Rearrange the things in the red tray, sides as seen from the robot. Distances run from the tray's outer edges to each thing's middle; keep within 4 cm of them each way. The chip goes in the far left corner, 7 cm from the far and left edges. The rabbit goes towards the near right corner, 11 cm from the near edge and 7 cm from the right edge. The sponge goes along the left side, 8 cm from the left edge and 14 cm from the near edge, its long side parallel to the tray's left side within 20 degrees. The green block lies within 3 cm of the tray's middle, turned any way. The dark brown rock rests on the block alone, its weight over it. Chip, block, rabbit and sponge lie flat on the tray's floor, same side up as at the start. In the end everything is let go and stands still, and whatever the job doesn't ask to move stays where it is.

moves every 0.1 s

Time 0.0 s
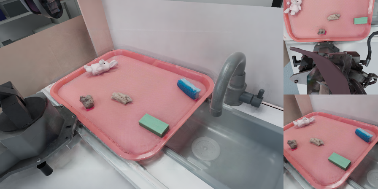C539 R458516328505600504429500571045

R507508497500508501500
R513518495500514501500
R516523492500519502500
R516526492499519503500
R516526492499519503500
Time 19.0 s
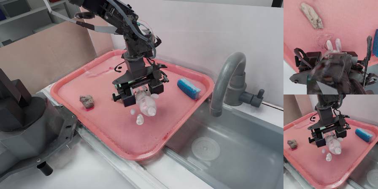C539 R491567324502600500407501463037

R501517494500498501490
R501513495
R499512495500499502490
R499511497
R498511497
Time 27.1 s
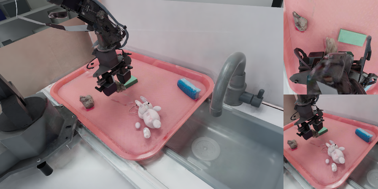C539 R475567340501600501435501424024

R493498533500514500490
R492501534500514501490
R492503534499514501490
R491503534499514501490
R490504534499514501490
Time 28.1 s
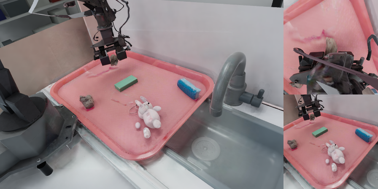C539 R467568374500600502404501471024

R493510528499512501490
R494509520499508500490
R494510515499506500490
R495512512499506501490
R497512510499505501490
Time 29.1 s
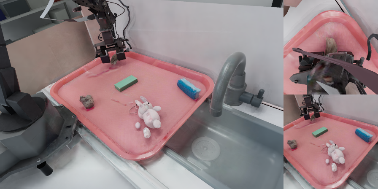C539 R464574385499600500401499488024

R499510502
R498508501499501500516
R499506500499501500516
R499504500500500500514
R500503501
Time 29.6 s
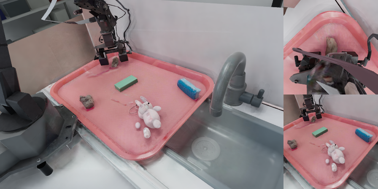C539 R464575386499600500401499489038

R500503501
R499503500
R499502500
hold
hold
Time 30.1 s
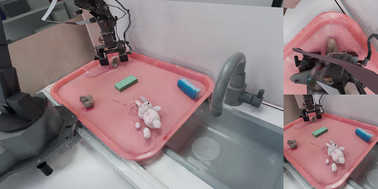C539 R464576386499600500401499489038

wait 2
R502493499
R503485499
R510479493500499500500
R517476486500498500500
R523477482501497499500
R526483477501497499500
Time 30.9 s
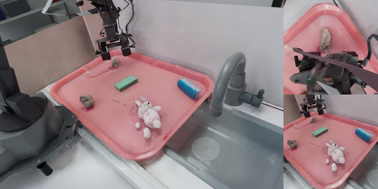C539 R470568382500600501401500484038

R527488475500497500500
R526491473499497500500
R527493473500498500500
R526494473500498500500
R526495473500497500500
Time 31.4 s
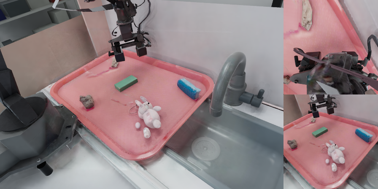C539 R483566370500600501403500477038

R526496473500497501500
R526496473500498501505
R526497472499498500505
R526498473500497500500
R526498474500497500500
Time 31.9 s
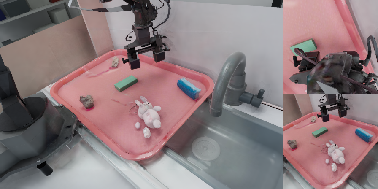C539 R494565358500600500405500469043

R526500472500498501500
R526500474500498500500
R526501473499498500500
R524503474499497501500
R516501483
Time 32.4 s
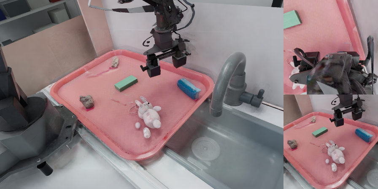C539 R507565346501600500407501464043

R514502485500500501500
R514502486500498501500
R513503485500498501500
R510503486
R508502489500500500500
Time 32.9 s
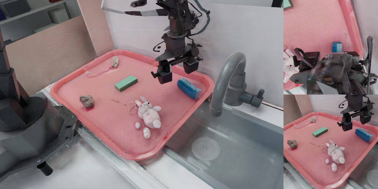C539 R512567341501600500408501460043

R507502492
R506503493500499500500
R506503493
R506503492
R507502493500499501500
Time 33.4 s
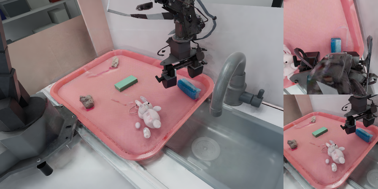C539 R515568338500600500409500459043

R505502494
R503501496
R501500498
R501500498
R501499498
R500499498
R501499498
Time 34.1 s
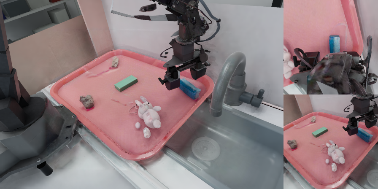C539 R516569337500600500409500458043

hold
hold
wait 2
R499505501
R499511502
R499513502
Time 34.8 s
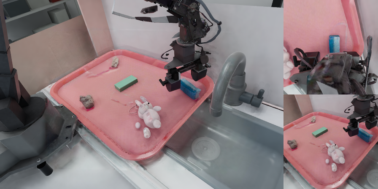C539 R516570337500600500409500459043

R499513502
R500510502
R499509501
R499505501500500499460
R499503501500500499460
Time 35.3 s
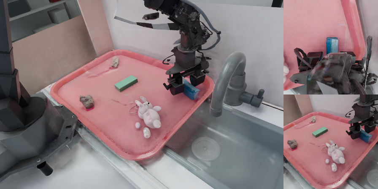C539 R517574338501600500409501459022

R498502501500500500470
R499501501500500500487
R499501501500500500487
R499501501500500500487
R500496501
R500490500
R499479500
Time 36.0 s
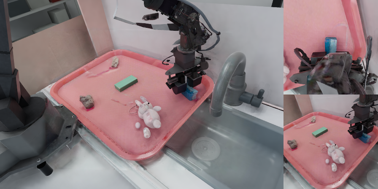C539 R516574337499600500409499459013

R500470500
R501478501
R503489501
R501496501
R501496500
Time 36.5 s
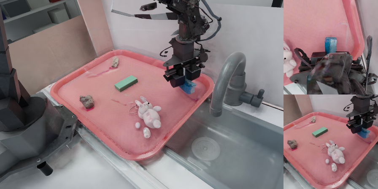C539 R515568337498600499409498459013

R501496500
R501498499
R501498500
hold
hold
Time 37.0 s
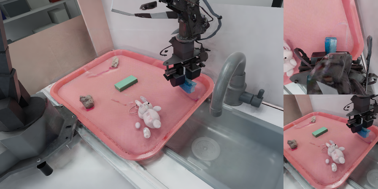C539 R515568337499600500409499459013

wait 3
R489500505500505500490
R478499510499511500490
R471497514500513499490
R468499516500513500490
R467500515500514500490
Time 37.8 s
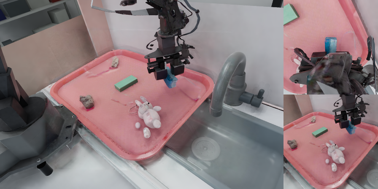C539 R505566343499600500402499480013

R467501515500514500490
R467501515500513500490
R468501516500513499490
R468501516500514499490
R467502514499513500490
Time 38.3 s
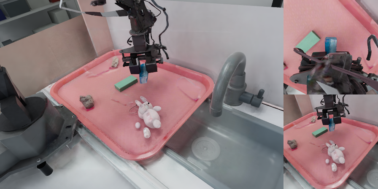C539 R489566351499600500400499508013

R466502514500513500490
R467503514500513500490
R467503515500513499490
R467503515500513500490
R467504514500513500490
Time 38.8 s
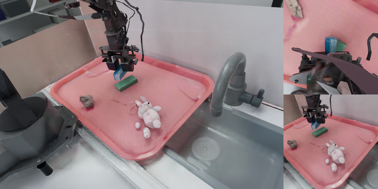C539 R473566359498600500407498536013

R469504514500513499490
R468505514499512499490
R468505515500512499490
R469507513500511499490
R473508510499510499490
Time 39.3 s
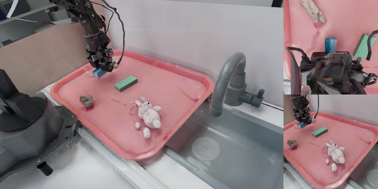C539 R458568366499600501420498560013

R480507507499506499490
R484508506499504500490
R487509504499504500490
R489509504499504499490
R490509503499503499490
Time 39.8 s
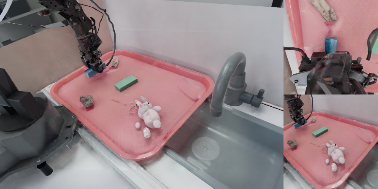C539 R452569370499600502427498568013

R492508502499501500490
R495509499
R498510499499500500490
R498511498
R497511498499501500490
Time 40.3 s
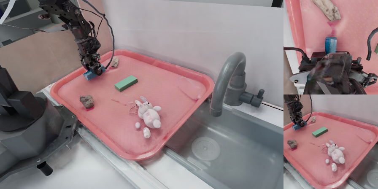C539 R450572371499600502428498569013

R498508498499501499526
R499505498499499499526
R500504498499499500520
R500504498
R500504498
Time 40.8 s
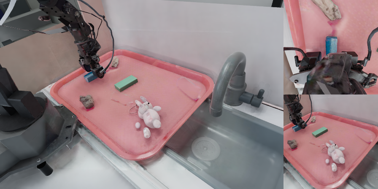C539 R450573371499600502429498570038

R500503499
R500503498
hold
hold
hold
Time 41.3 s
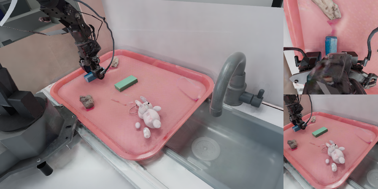C539 R450574371499600501429499570038

hold
R500493501
R501486504
R501478497500501500500
R501472491501503499500
R503473483502506499500
R503478475502508500500
